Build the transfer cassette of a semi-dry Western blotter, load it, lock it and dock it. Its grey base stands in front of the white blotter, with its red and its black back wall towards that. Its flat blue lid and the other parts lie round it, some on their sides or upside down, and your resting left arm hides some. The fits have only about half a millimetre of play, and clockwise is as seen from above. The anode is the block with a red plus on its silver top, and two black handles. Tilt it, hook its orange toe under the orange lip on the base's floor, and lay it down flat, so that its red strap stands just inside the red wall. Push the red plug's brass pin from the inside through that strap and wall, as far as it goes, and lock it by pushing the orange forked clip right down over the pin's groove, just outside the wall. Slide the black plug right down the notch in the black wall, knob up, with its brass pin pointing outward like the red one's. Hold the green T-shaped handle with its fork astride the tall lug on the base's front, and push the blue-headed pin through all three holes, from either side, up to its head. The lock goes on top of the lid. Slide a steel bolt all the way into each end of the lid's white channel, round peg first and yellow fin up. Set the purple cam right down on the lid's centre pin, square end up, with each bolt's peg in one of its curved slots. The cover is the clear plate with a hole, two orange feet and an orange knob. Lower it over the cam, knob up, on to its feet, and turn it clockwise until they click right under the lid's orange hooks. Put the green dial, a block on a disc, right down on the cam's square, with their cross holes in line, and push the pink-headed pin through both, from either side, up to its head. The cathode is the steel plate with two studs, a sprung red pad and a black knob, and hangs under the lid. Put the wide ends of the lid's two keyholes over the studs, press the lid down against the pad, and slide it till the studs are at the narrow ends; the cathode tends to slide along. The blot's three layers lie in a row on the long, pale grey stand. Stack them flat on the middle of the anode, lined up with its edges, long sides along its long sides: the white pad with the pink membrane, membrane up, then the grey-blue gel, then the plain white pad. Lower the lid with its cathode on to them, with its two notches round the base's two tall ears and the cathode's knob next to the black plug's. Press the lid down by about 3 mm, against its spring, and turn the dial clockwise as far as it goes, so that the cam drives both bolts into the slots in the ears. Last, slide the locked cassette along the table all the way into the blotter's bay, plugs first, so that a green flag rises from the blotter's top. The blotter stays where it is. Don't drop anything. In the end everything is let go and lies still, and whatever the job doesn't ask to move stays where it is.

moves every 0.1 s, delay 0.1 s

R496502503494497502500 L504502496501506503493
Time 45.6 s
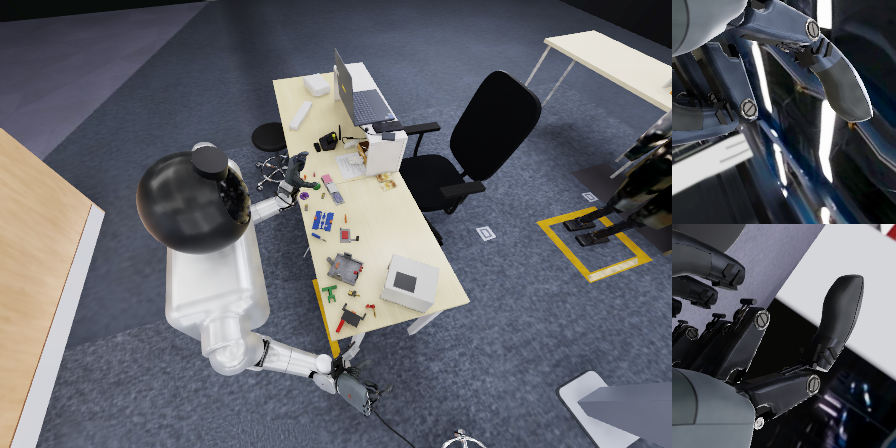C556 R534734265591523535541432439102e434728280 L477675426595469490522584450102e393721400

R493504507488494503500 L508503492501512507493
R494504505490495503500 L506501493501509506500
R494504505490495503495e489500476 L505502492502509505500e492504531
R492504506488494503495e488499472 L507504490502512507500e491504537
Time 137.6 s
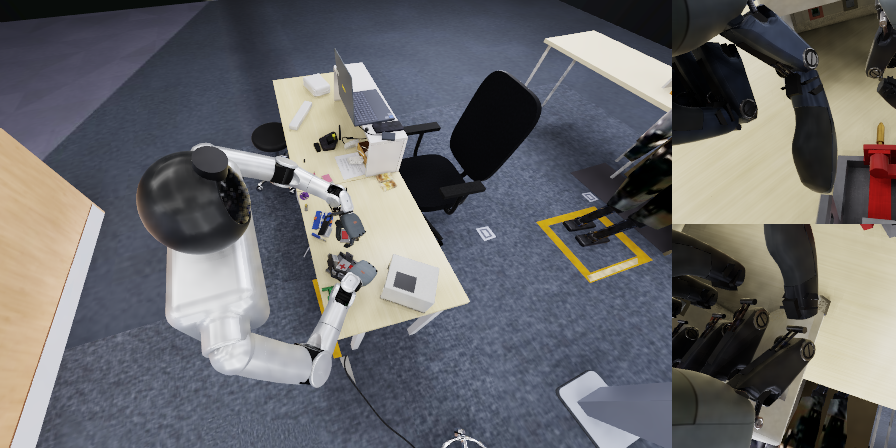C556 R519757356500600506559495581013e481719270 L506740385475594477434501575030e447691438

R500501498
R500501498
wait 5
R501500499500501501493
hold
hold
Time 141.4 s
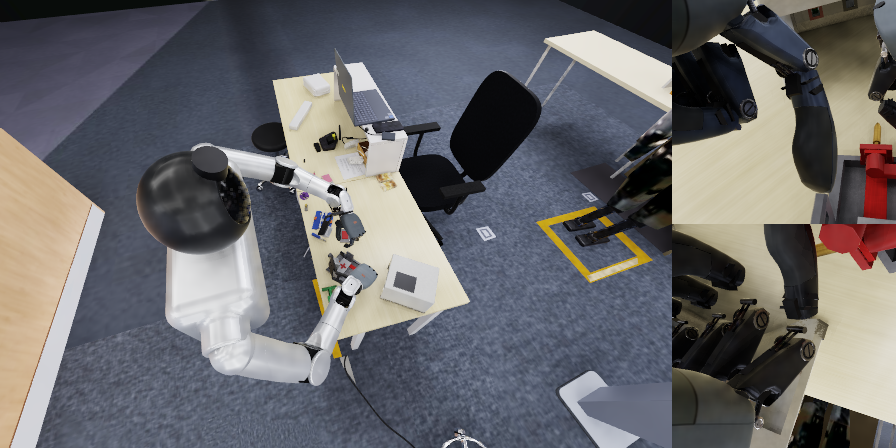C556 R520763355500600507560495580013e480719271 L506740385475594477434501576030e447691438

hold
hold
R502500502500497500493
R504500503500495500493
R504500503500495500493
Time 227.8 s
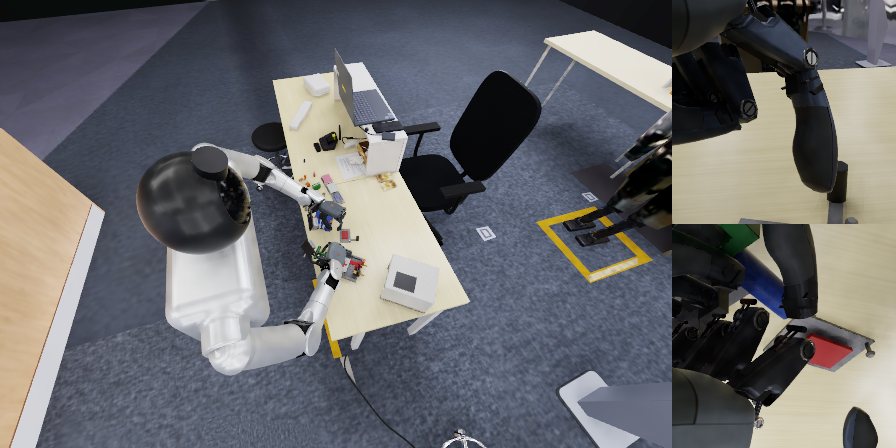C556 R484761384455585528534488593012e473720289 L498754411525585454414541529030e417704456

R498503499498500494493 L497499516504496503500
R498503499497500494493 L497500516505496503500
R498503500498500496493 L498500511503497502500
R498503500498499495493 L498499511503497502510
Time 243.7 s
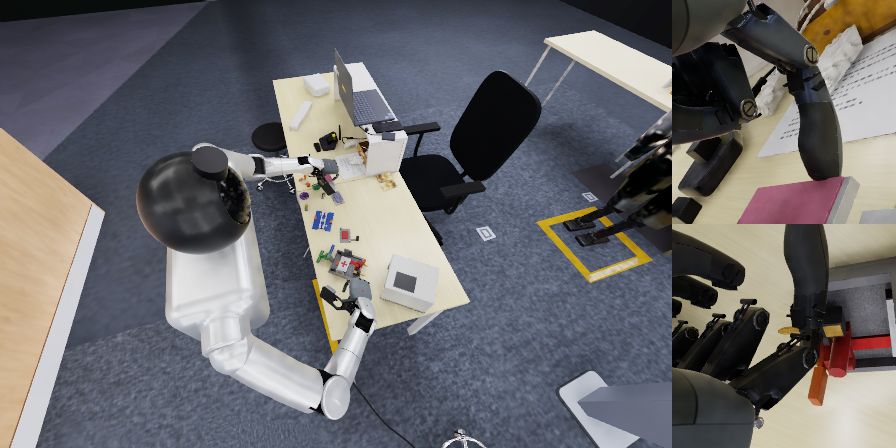C556 R508755333466594501505500600032e493706252 L491758490490597524407500464040e410705458

L500497493
L500498493500501500490
L500498489500502500490
L501497486
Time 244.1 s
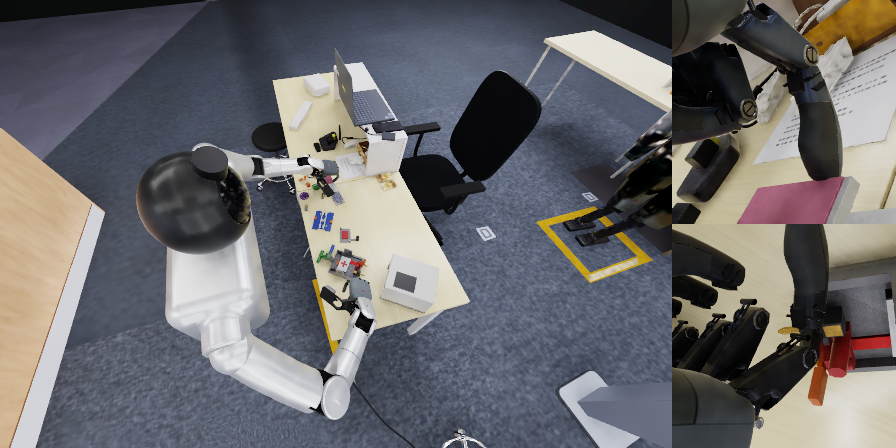C556 R508755333466594501505500600032e493706252 L492757486491597524406500466040e409706458

L501497485500502500490
L501497485500503500490
L501497486500503500490
L501497486
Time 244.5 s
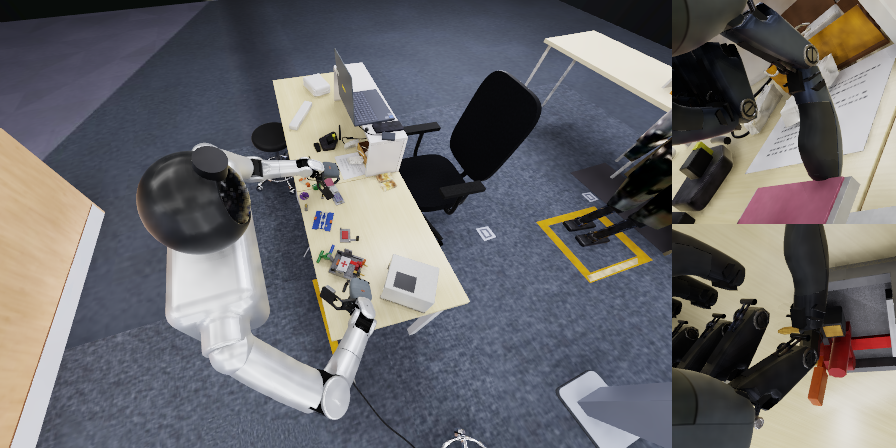C556 R508755333466594501505500600032e493706252 L493755480492597525405500470040e408707457

L500499490500501500490
L500499490500502500490
L501498488500503500490
L501498485
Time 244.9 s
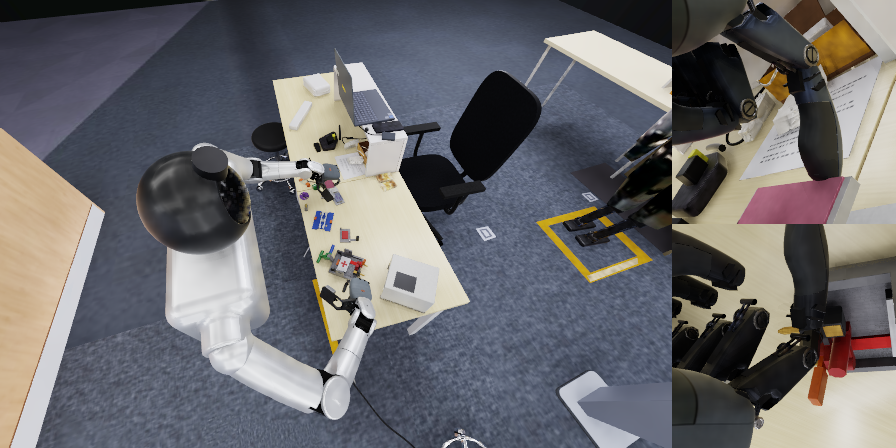C556 R508755333466594501505500600032e493706252 L493754476493597525404500472040e407707456

L501498485500502500490
L501498485500503500490
L501498486
L501498485500502500490
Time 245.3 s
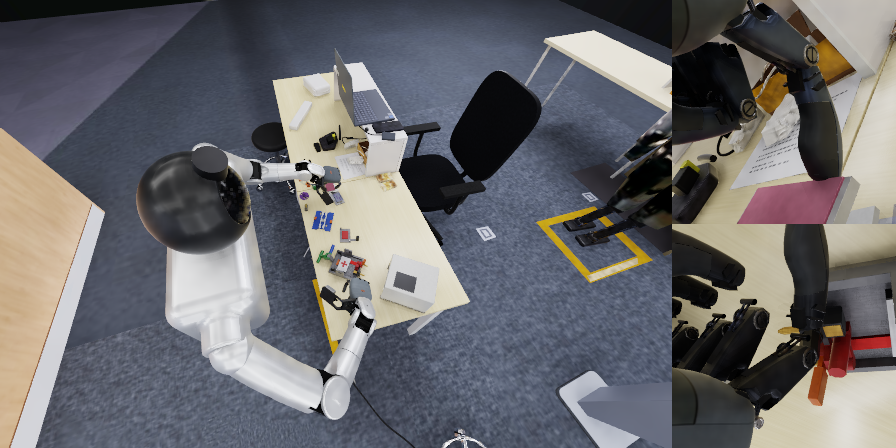C556 R508755333466594501505500600032e493706252 L494753470494597525403500475040e407708455

L500499490
L500499491500502501490
L501499488500502501490
L502499485500503500490
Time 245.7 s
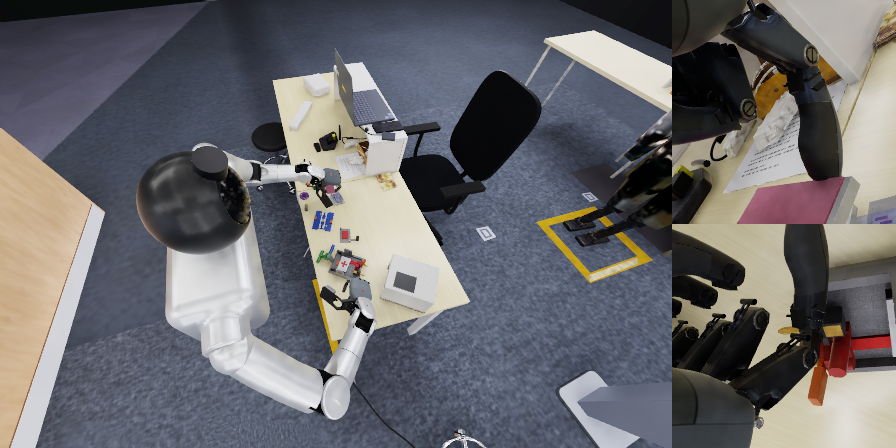C556 R508755333466594501505500600032e493706252 L494752465494597525402499478040e407709454

L502499485
L501499486500502500490
L501499485500503500490
L501499486501503500490
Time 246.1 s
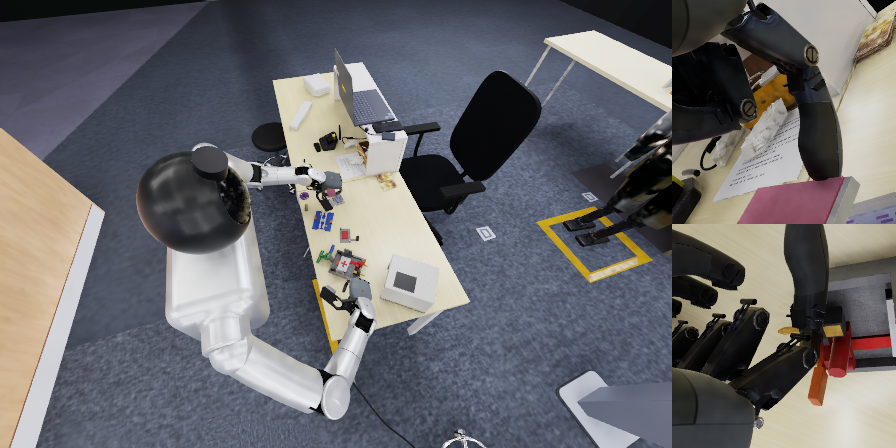C556 R508755333466594501505500600033e493706252 L495751459495597525402500482040e408710452

L501500491
L501500490500501500490
L501500487500502500490
L501500485
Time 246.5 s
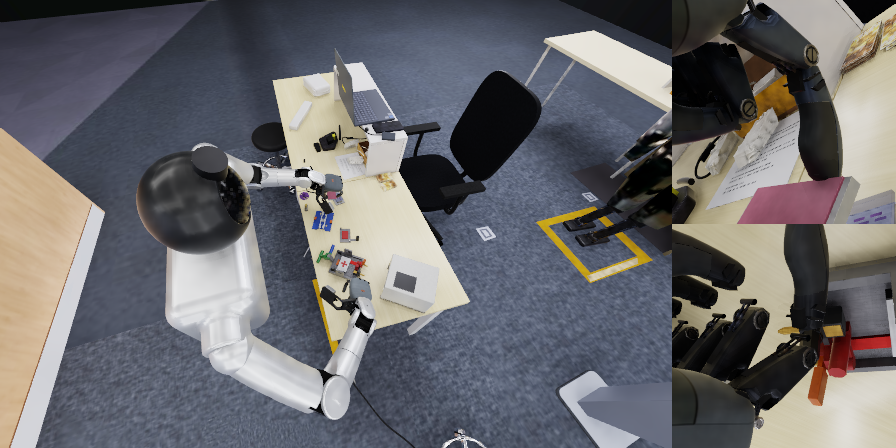C556 R508755333466594501505500600033e493706252 L496751455495597526401500484040e408711451

L501500486500502500490
L501499485500503500490
L501499485500503500490
L501500485
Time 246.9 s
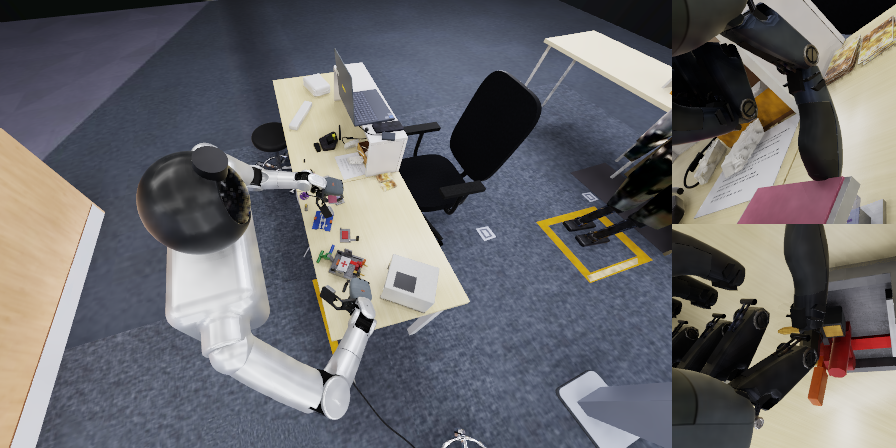C556 R508755333466594501505500600033e493706252 L497751449497597526401500488040e409712449

L501500491500501500490
L500500490500502500490
L501499488500503500490
L502499485
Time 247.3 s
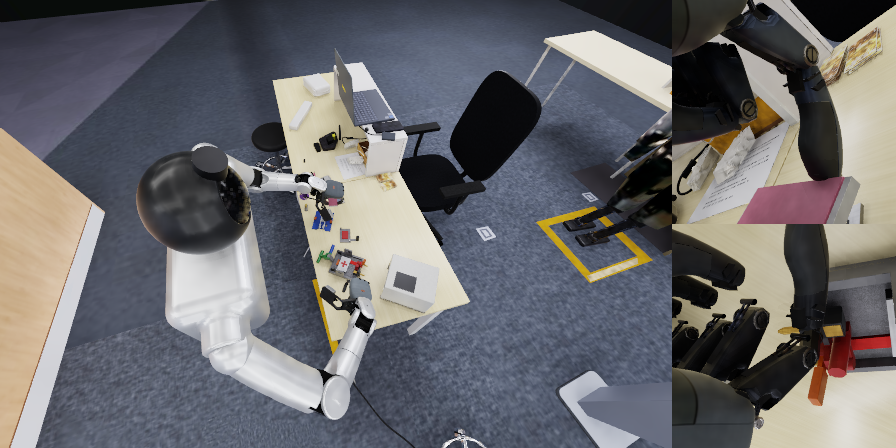C556 R508755333466594501505500600033e493706252 L497751444497597526400500490040e409712447

L502499485500502500490
L502498485500503499490
L502498486501503499490
L502499486501503500490
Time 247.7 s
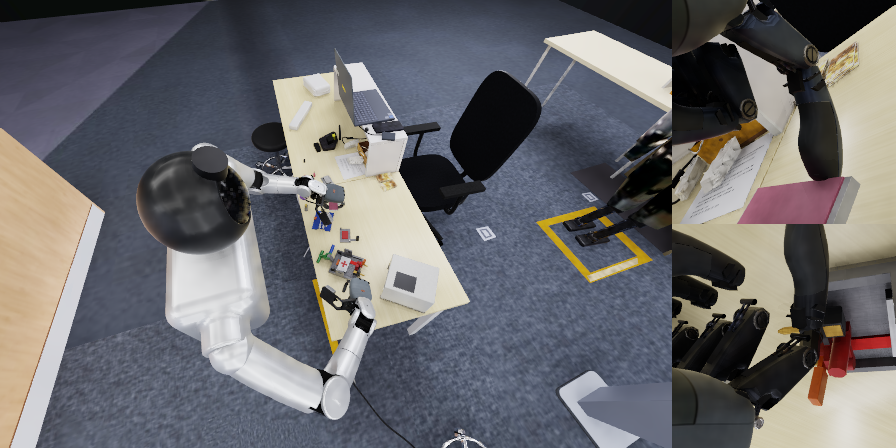C556 R508755333466594501505500600033e493706252 L498751438498597526400500494040e410713445

L502499490
L502498491
L502498488500502499490
L502499485
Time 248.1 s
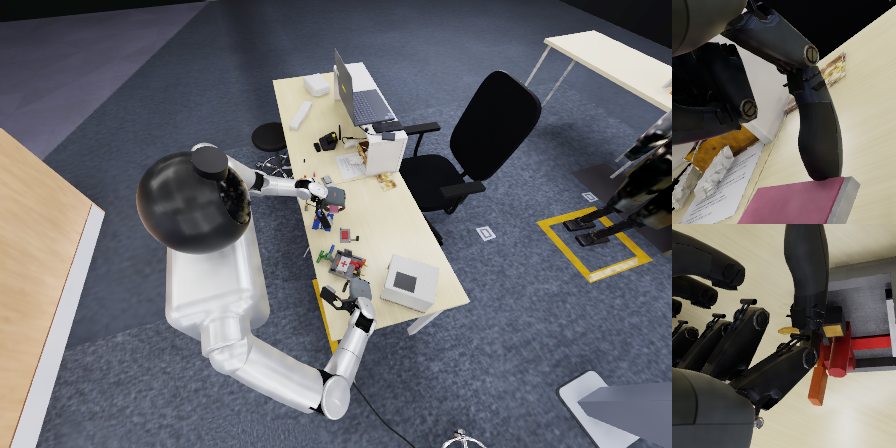C556 R508755333466594501505500600033e493706252 L498750433499597526400500497040e411714444

L502499485500502500490
L502498485500503500490
L503497485500503499490
L503498486500502499490
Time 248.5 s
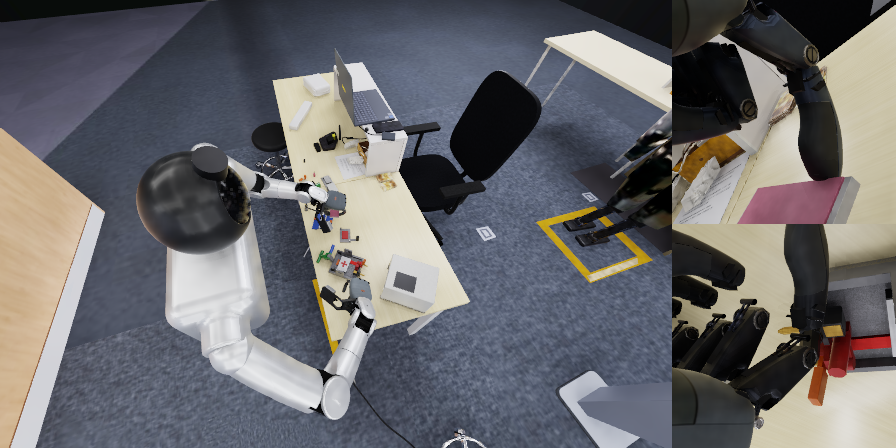C556 R508755333466594501505500600033e493706252 L499750427500597526400500501040e413714442

L502499491
L501499491500502500490
L501499488
L502498485500503500490
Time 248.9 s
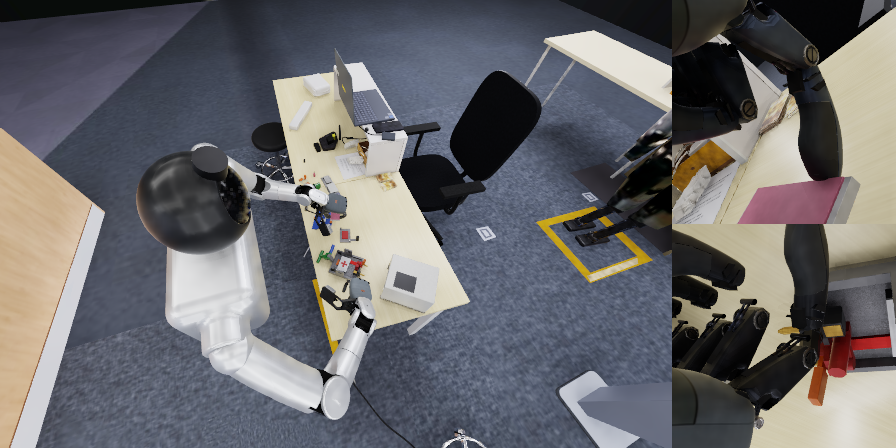C556 R508755333466594501505500600033e493706252 L500750423501597526400500503040e414715440

L503498485500503500490
L503498486501502500490
L502499486501502500490
L502499486500503499490
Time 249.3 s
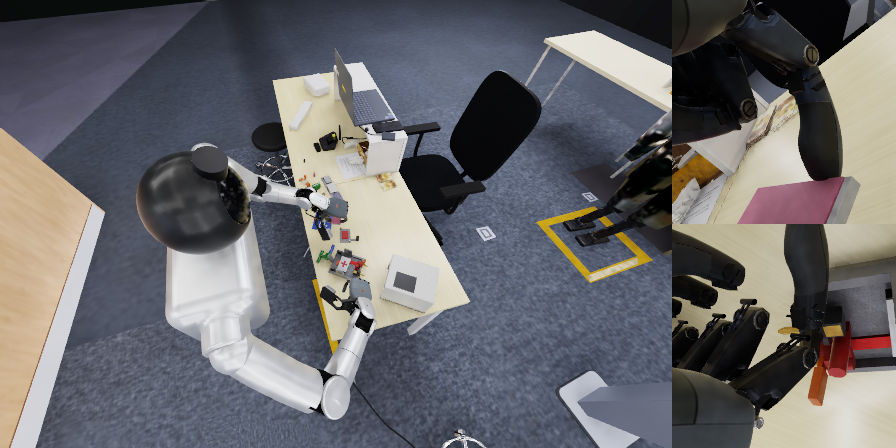C556 R508755333466594501505500600033e493706252 L500749417501597526400500507040e416715437

L501499492
L502499491
L502499487500502500490
L502500485
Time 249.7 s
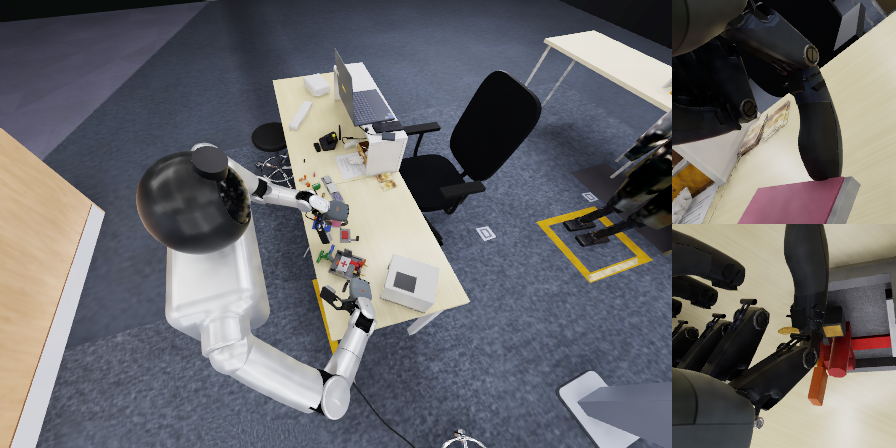C556 R508755333466594501505500600033e493706252 L501749412503597526400500509040e417715435

L502500486500503500490
L502499486
L502499486500502500490
L502499486500503500490
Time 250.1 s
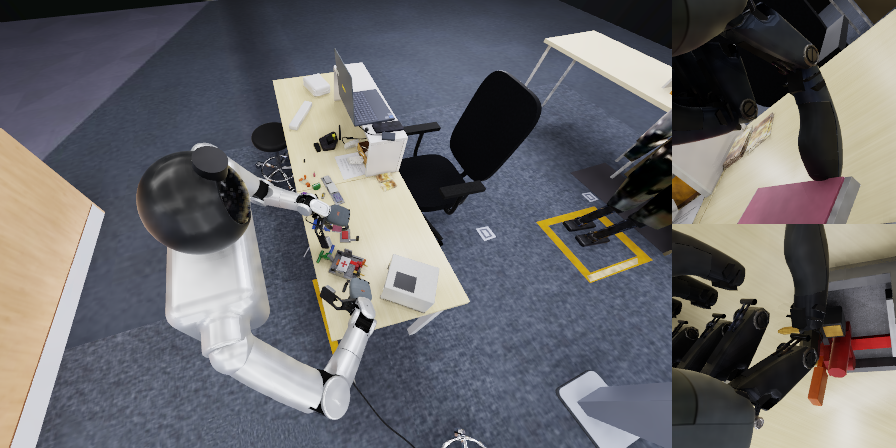C556 R508755333466594501505500600033e493706252 L502749406503597525401500513040e418715433

L502499492
L502500491
L502501488501502500490
L502501485
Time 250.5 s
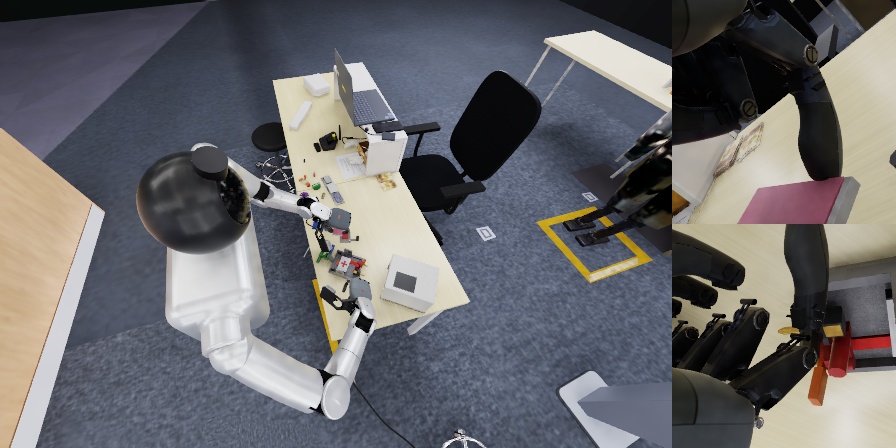C556 R508755333466594501505500600033e493706252 L502749402504597525401500516040e420715430

L502501486500502500490
L502501486500503500490
L502500486
L503500485500502499490
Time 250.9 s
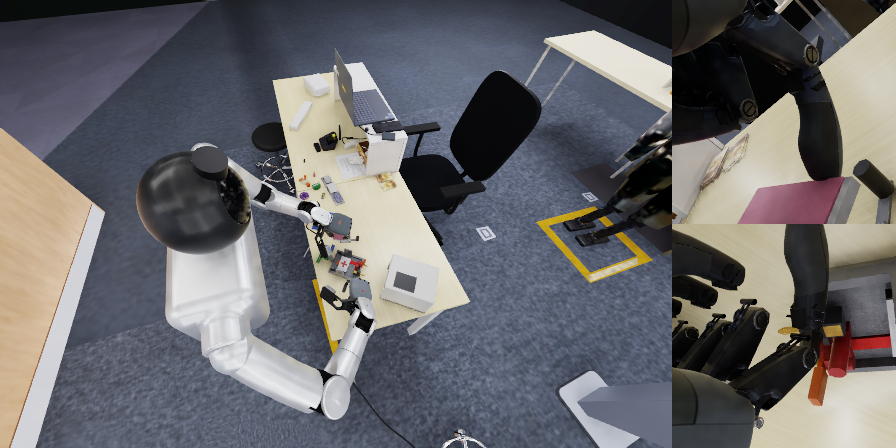C556 R508755333466594501505500600033e493706252 L503750396504597526402499519040e422715428

L502500491
L502501492500502500490
L502501488
L502501485500503499490
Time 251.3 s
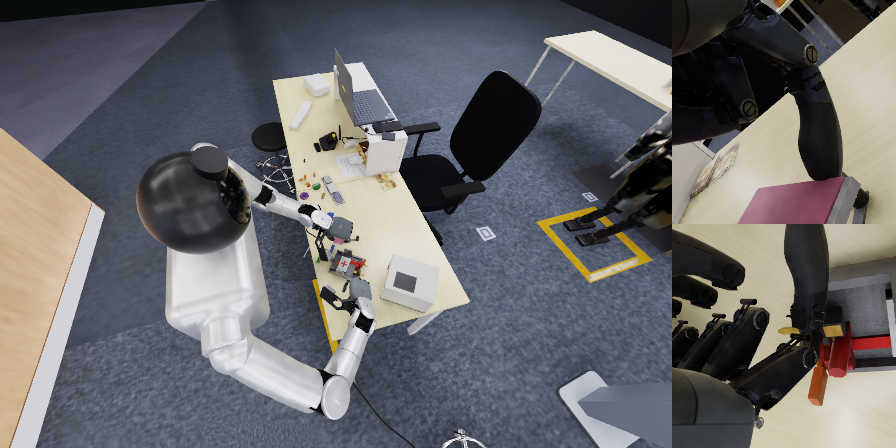C556 R508755333466594501505500600033e493706252 L504750391505597526402499522040e423715425

L502502485500503499490
L502502486
L503501486500502500490
L503501486500503500490e508496497
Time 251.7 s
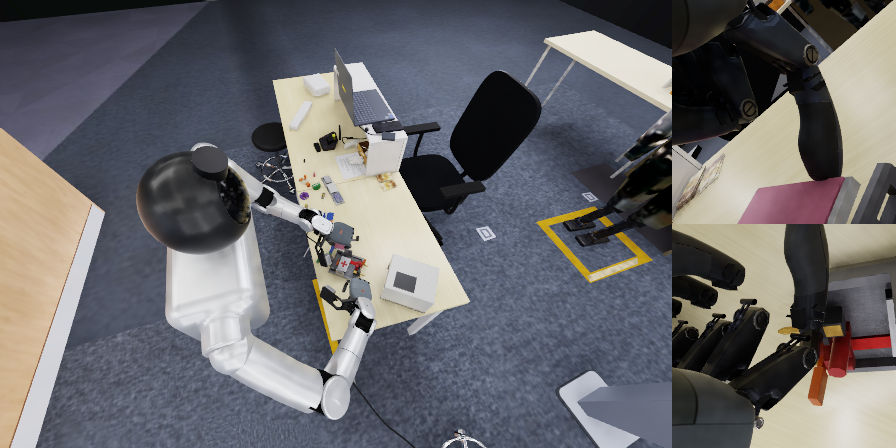C556 R508755333466594501505500600033e493706252 L504751385506597525403500525040e425714422

L502501491
L502501492500501499490
L502502488500502499490
L502502485
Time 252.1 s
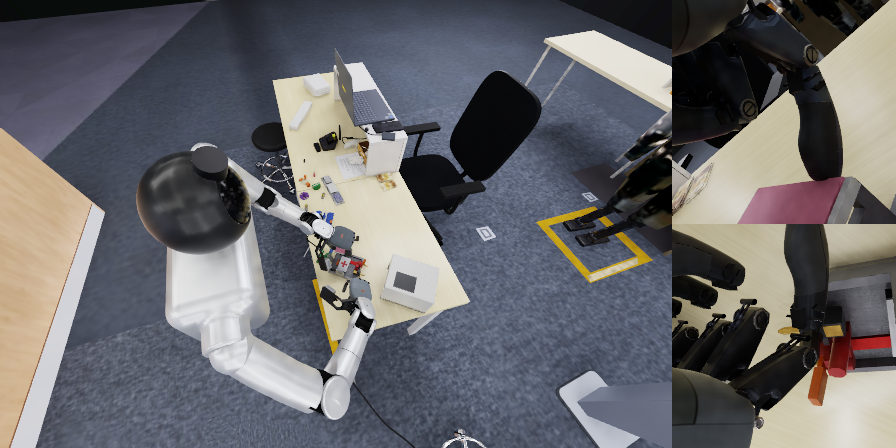C556 R508755333466594501505500600033e493706252 L505752381507597525404500528040e427713421

L503502486500502500490
L503502486500503500490
L502502486
L502502486500502499490
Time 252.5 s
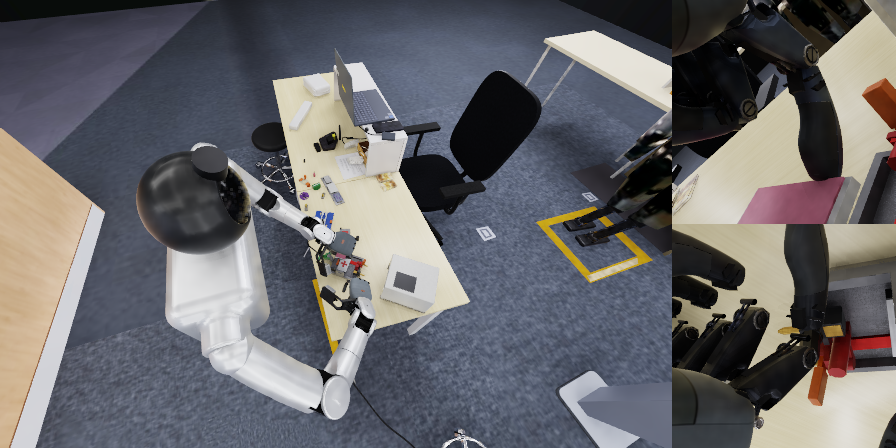C556 R508755333466594501505500600033e493706252 L506753375508597525405500531040e429712417

L502501491e506496499
L501503493500502500490e506496500
L502506496
L501507495
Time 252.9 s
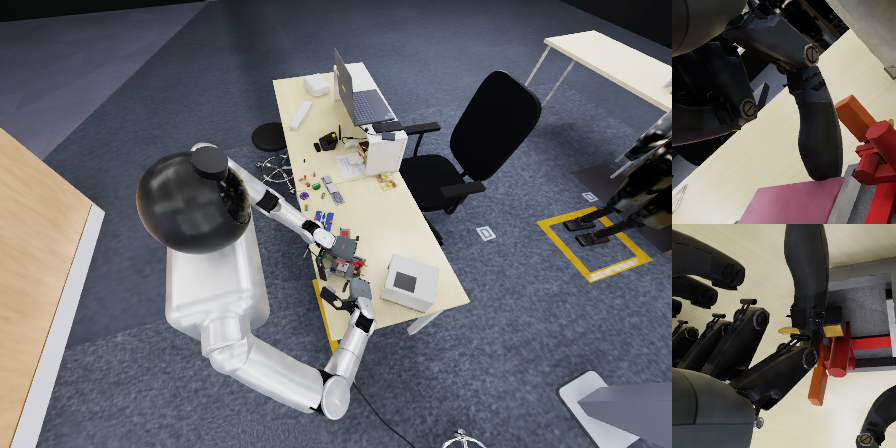C556 R508755333466594501505500600033e493706252 L506754371509597525406500534040e431711416

L501506494
L501505494500501500490
L501504495
L501504496
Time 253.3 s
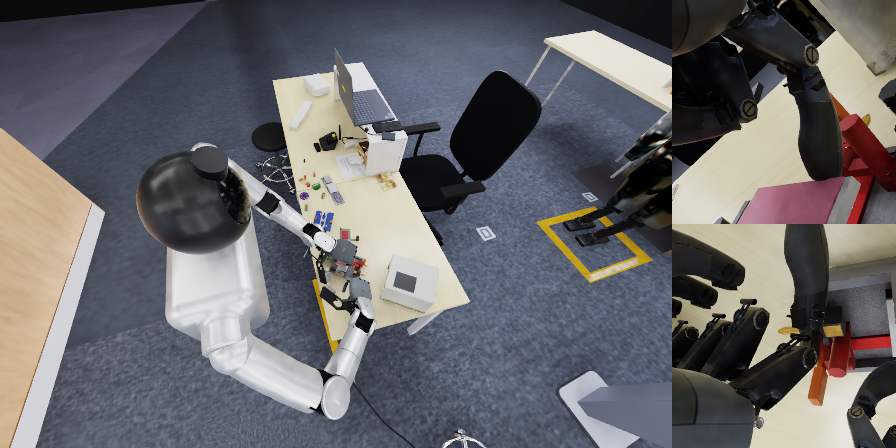C556 R508755333466594501505500600033e493706252 L506757369509597525406500535040e432711414

L501504496500501499490
L501504497e504497502
L501504499e504497503
L501504503
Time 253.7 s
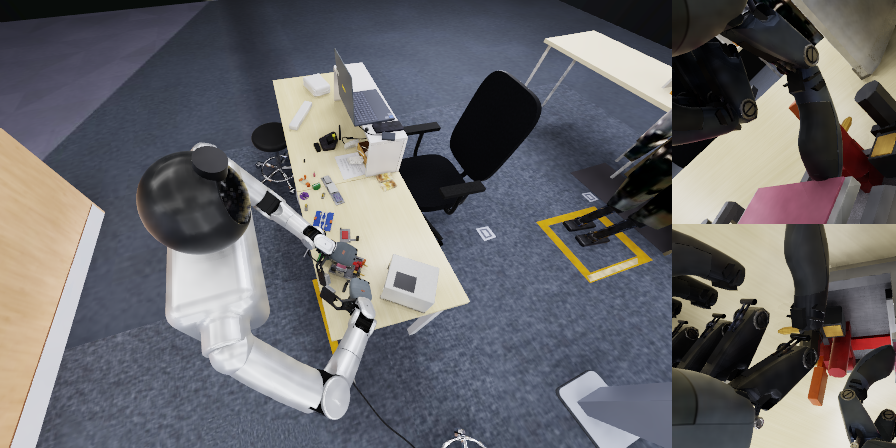C556 R508755333466594501505500600033e493706252 L507759367510597524407500536040e433710413

L500504503
L500504502
L500504501
L500504500
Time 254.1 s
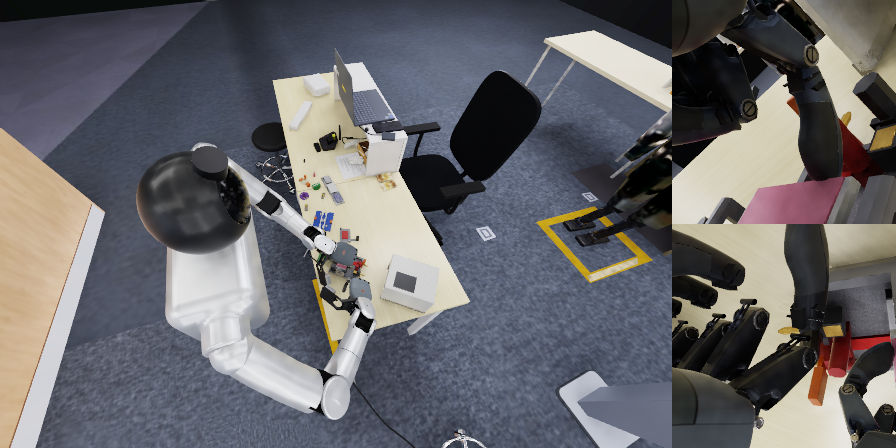C556 R508755333466594501505500600033e493706252 L507760368510596525407500536040e433710413

L500504500
L500503500
L500503500
L500503499
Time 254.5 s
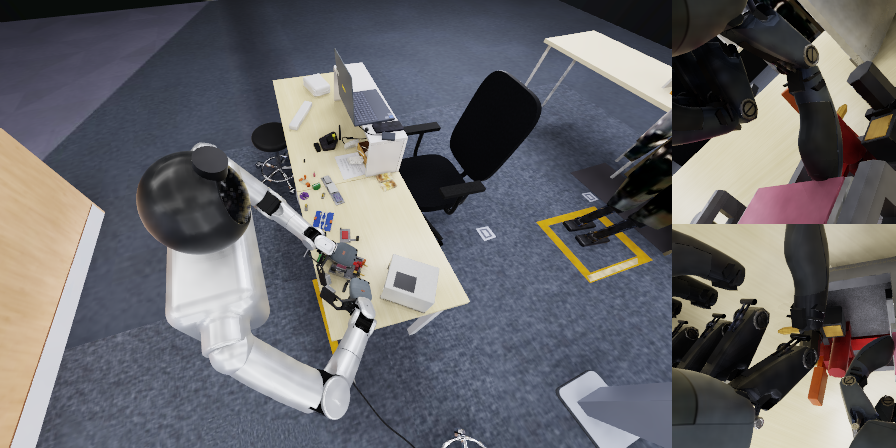C556 R508755333466594501505500600033e493706252 L507761368510596525406500535040e433710413

L499504499
L499504499
L499503499e504498503
Le504498503
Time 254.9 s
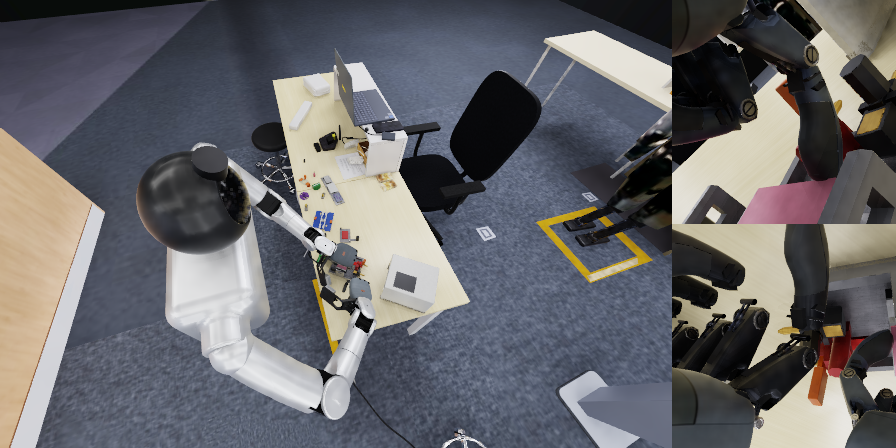C556 R508755333466594501505500600033e493706252 L507763367510597524407500536040e433710413

L502500503
L501501503
L501501502
hold
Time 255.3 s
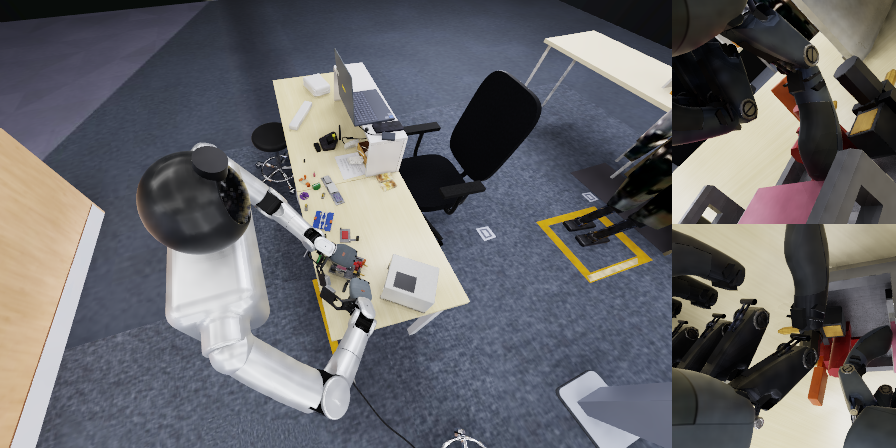C556 R508755333466594501505500600033e493706252 L507763367510596525407500536040e434709413

hold
hold
L501501502
L501502503
L501502502
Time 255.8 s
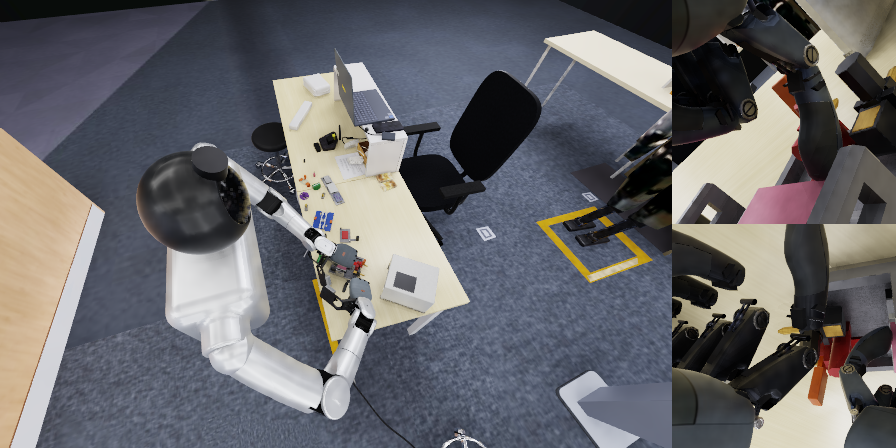C556 R508755333466594501505500600033e493706252 L507763368510596525407501535040e434709413

L501502502500499500490
L501502502
L501502501
L501502501499499500490
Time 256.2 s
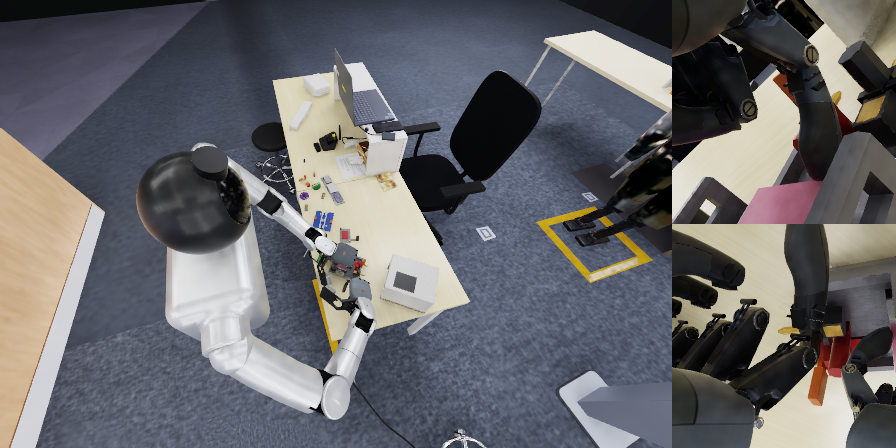C556 R508755333466594501505500600033e493706252 L507764369510596525406500535040e434709414

L501502500
L500503499
L499503498
L499503498
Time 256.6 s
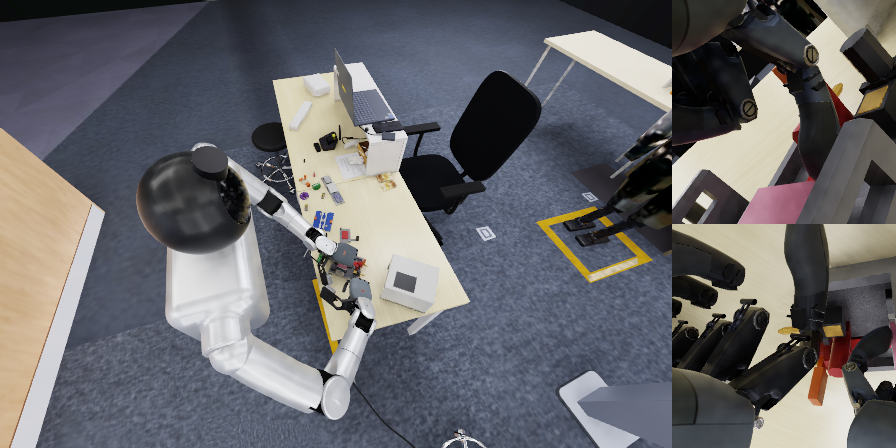C556 R508755333466594501505500600033e493706252 L508765370510597524406501534040e434709413

L499503498
L499502498
L499501497
L499500497
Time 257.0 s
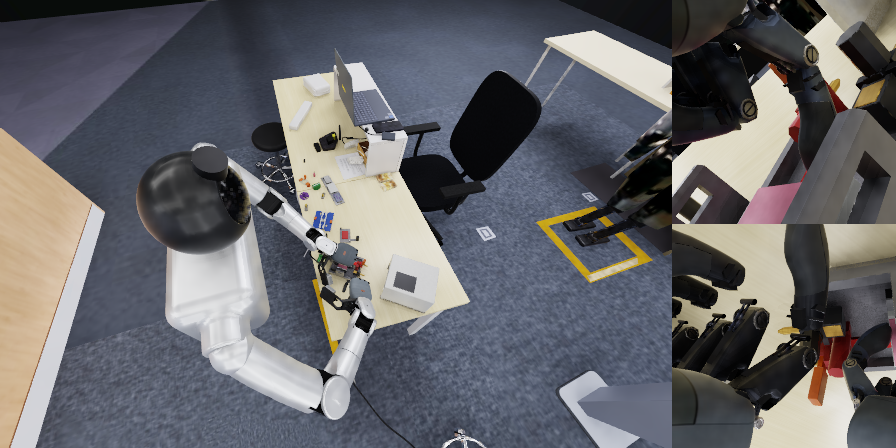C556 R508755333466594501505500600033e493706252 L508766370509597524406501533040e434709413

L499500497
L499500498
L499500498
hold
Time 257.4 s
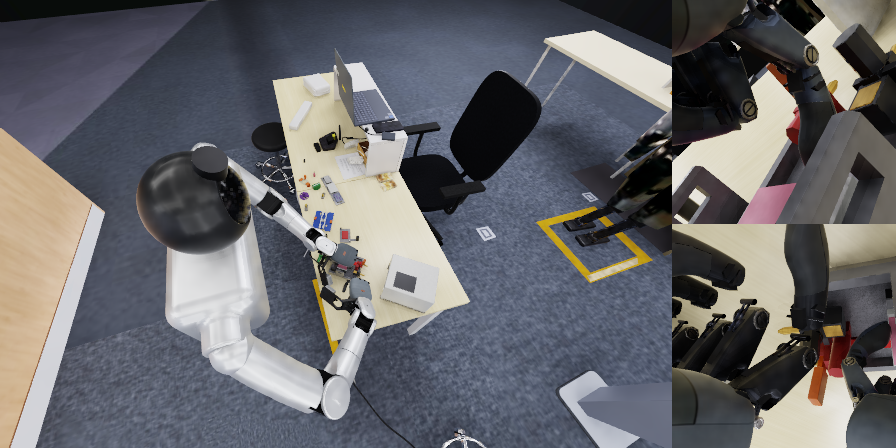C556 R508755333466594501505500600033e493706252 L508766369509597524406501534040e434709413

hold
hold
L499500499
L499501499
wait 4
L500500500500500500528
L500500500500500500528
L500500500500500500519
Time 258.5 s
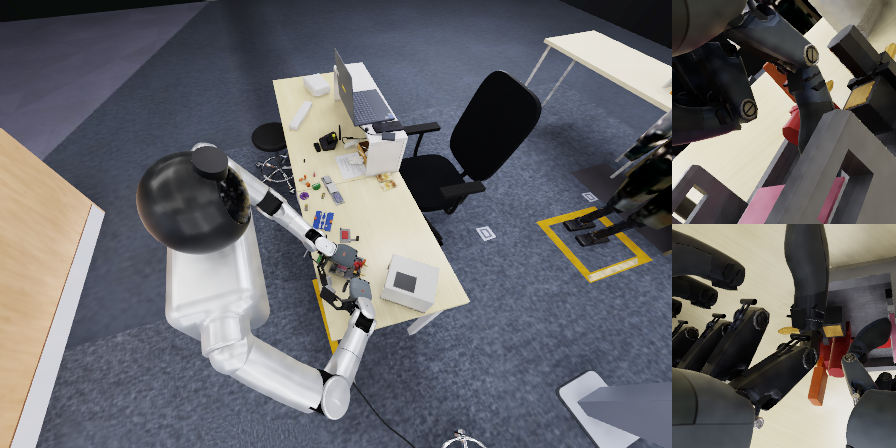C556 R508755333466594501505500600033e493706252 L507766369509597524406501534046e434709413

L500500500500500500507
L500500500500500500505
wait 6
L500488501
L500476501
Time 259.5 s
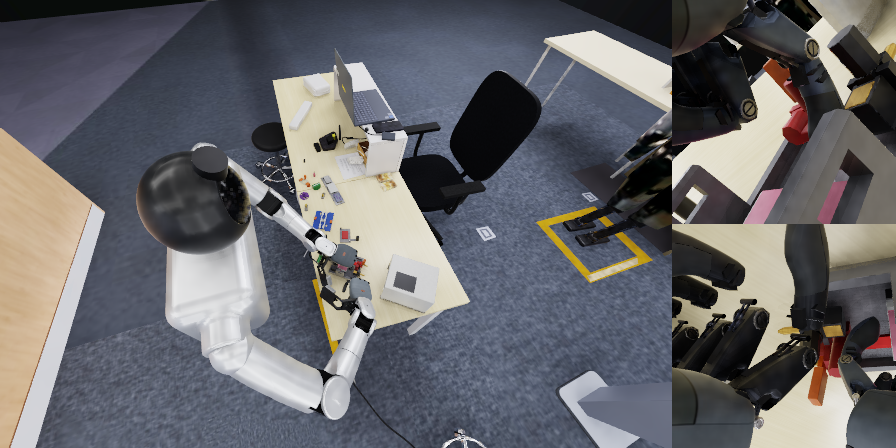C556 R508755333466594501505500600033e493706252 L507765369509597524406501534055e434709413

L499473518499495503505
L497474534498491505505
L498484530499493504500
L498493519499496502500
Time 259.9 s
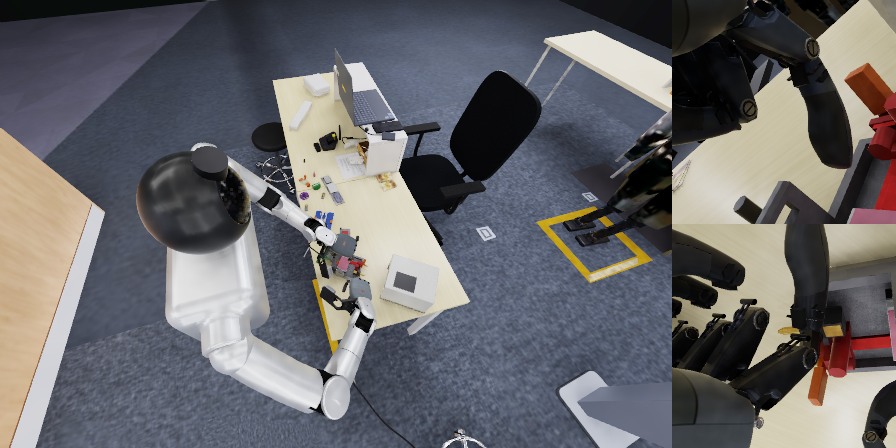C556 R508755333466594501505500600033e493706252 L506755376503597523404497528056e432710420

L498495514499496502500
L498495516500496503500
L498495515499496502500
L498495515499496502500e492505501
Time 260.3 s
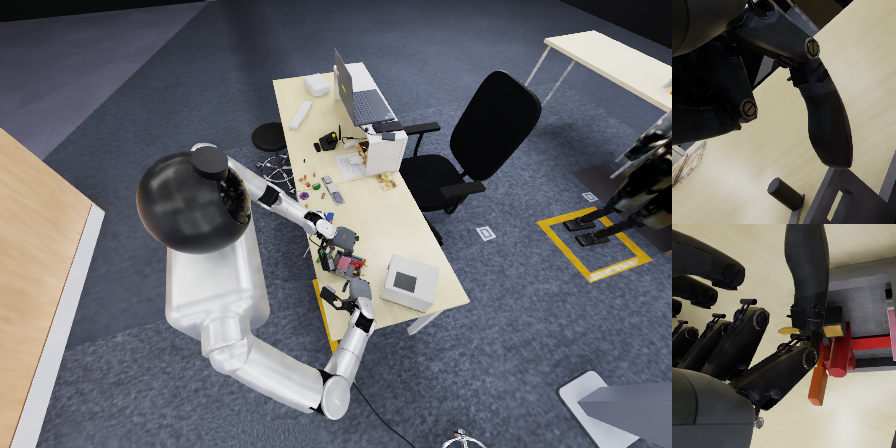C556 R508755333466594501505500600033e493706252 L505753382499597522403494522056e431711423

L497495514500497502500e492505499
L497495512499497502505
L498496513499497502505
L498497516499496503500
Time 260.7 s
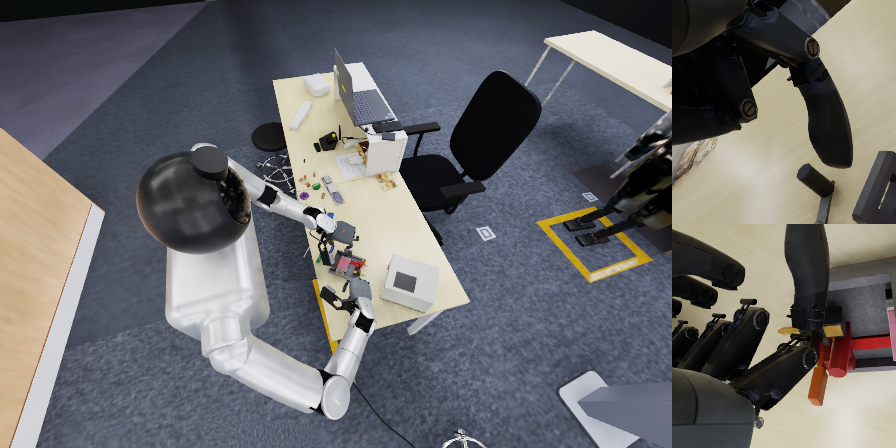C556 R508755333466594501505500600034e493706252 L504751387495597522402491518056e429712423

L498497516499496503500
L498496516499496502500e494504500
L498496516499496502500e493504498
L497497512498497502500
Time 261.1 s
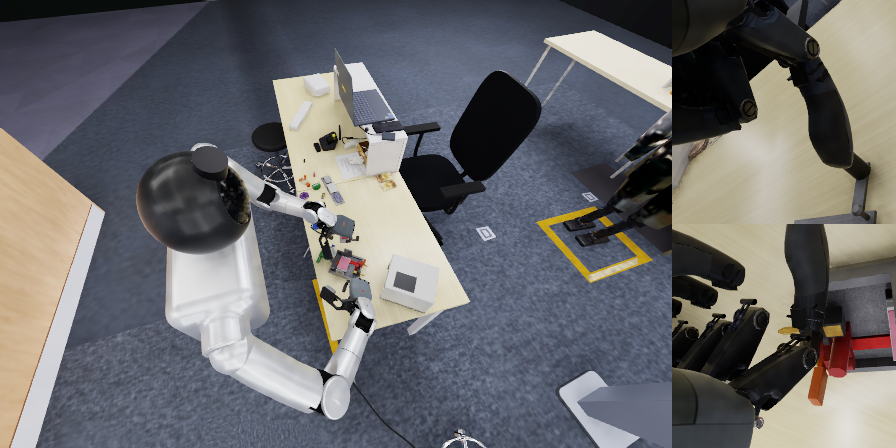C556 R508755333466594501505500600034e493706252 L504750394491597521402488513056e427713425

L498497512499497502505
L498498515499496502505
L498498516499496502500
L497499516500496503500
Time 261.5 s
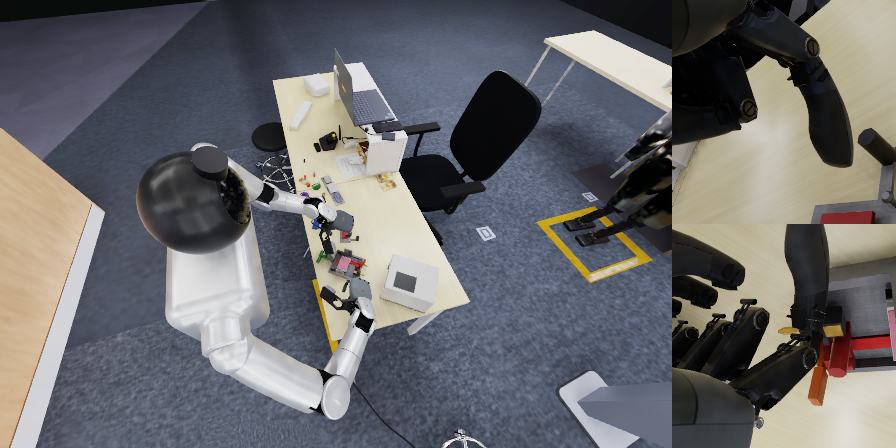C556 R508755333466594501505500600034e493706252 L503749399487597518401486508057e426713425

L497498516500496502500
L498498515499496502500
L498499514499497502500
L498499514499497502505
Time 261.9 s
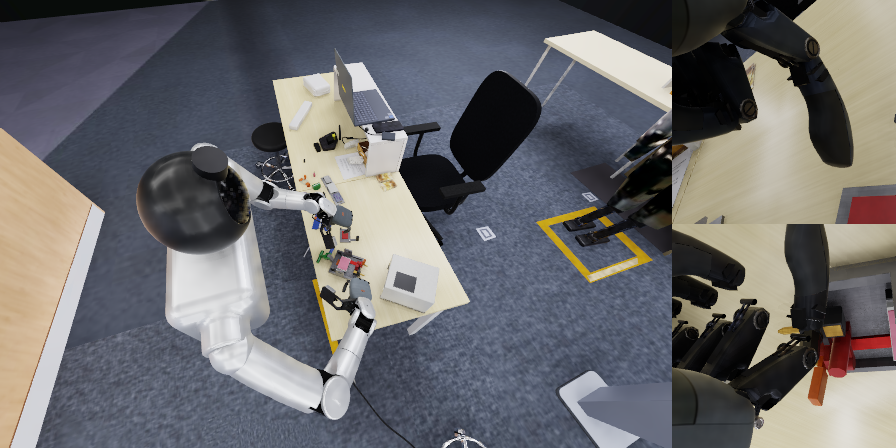C556 R508755333466594501505500600034e493706252 L502748404483597517402482503057e425714427

L498498515499496502505e497501499
L498498516500496502500e498502499
L497498513499497502500
L498498514499497502500
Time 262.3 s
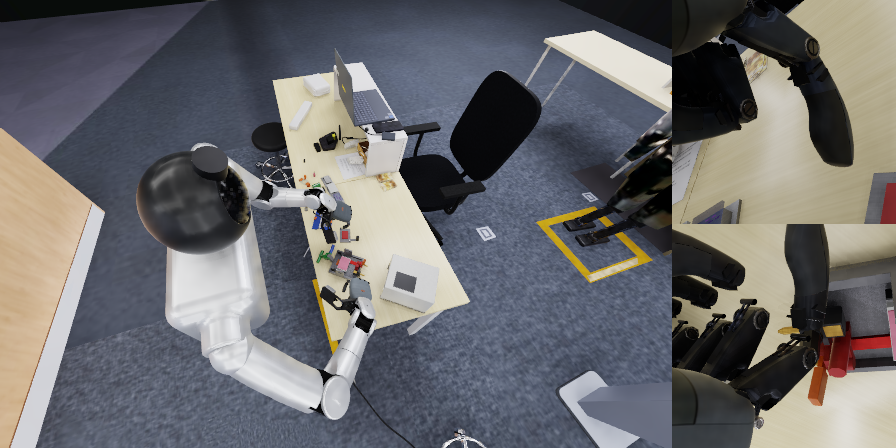C556 R508755333466594501505500600034e493706252 L501747410480597515402479498058e424714427

L498499516499496503500
L498499514499496502500
L498498514499496502505
L498498515499497502505
